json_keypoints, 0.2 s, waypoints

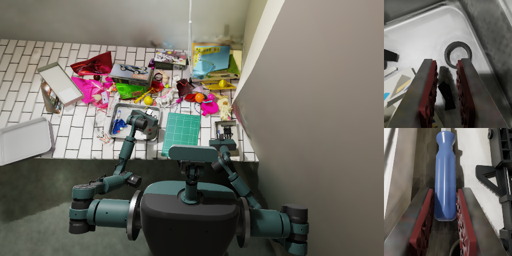R 459 -166 23, 63 6 -77, 10 -99 0, 13. L 570 282 39, 45 -21 -87, -42 -91 0, 11. Camera 46 1 1324, 34 1 -94, 6 -100 1
{"right": {"points": [383.4, -173.6, 115.3, 457.5, -149.9, 22.5, 460.8, -182.7, 22.6]}, "left": {"points": [516.0, 306.7, 143.3, 563.2, 267.4, 39.0, 576.4, 295.9, 39.0]}}

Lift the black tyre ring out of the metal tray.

{"right": {"points": [382.8, -172.7, 112.0, 457.9, -156.0, 19.4, 459.9, -175.9, 19.6]}, "left": {"points": [515.7, 306.7, 142.2, 563.1, 267.9, 37.9, 576.0, 295.7, 37.9]}}
